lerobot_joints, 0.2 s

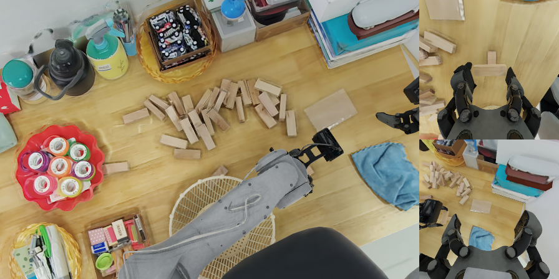R joints -108 -66 139 -120 -35 -37 63, 350 -453 228, 80 21 -56, 26 -96 2, 121. L joints 34 -105 -7 -63 46 -6 -62, 297 -230 56, 6 -37 -93, -99 -15 0, 67. Camera 209 49 1275, 20 -9 -98, -41 -91 0
{"right_j1.pos": -107.5, "right_j2.pos": -66.3, "right_j3.pos": 139.1, "right_j4.pos": -120.3, "right_j5.pos": -35.0, "right_j6.pos": -37.2, "right_j7.pos": 62.7, "right_grip.pos": 100, "left_j1.pos": 34.3, "left_j2.pos": -104.5, "left_j3.pos": -7.3, "left_j4.pos": -63.5, "left_j5.pos": 46.3, "left_j6.pos": -6.0, "left_j7.pos": -62.5, "left_grip.pos": 56}

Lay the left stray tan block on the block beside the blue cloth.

{"right_j1.pos": -107.5, "right_j2.pos": -66.3, "right_j3.pos": 139.1, "right_j4.pos": -120.3, "right_j5.pos": -35.0, "right_j6.pos": -37.2, "right_j7.pos": 62.7, "right_grip.pos": 100, "left_j1.pos": 34.8, "left_j2.pos": -105.4, "left_j3.pos": -6.5, "left_j4.pos": -61.6, "left_j5.pos": 46.7, "left_j6.pos": -6.9, "left_j7.pos": -61.1, "left_grip.pos": 45}
